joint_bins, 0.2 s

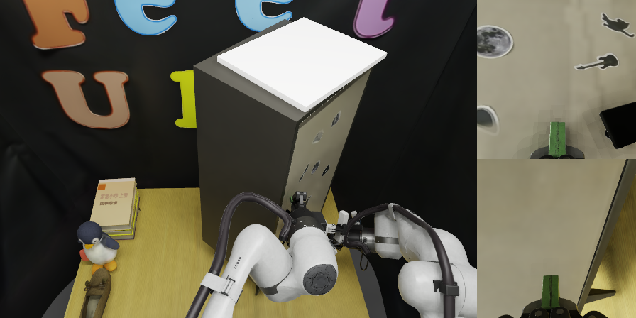R joints 39 -1 -51 -146 84 115 -48, 489 -212 229, 34 85 -40, -17 -36 -92, 0. L joints -10 -47 -34 -130 22 140 38, 361 -31 630, 90 -6 -43, -43 3 -90, 0. Camera -246 191 1418, 70 -6 -71, -4 -100 4

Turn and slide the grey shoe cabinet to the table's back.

125 139 129 134 128 113 123 1 126 127 132 125 128 131 130 1
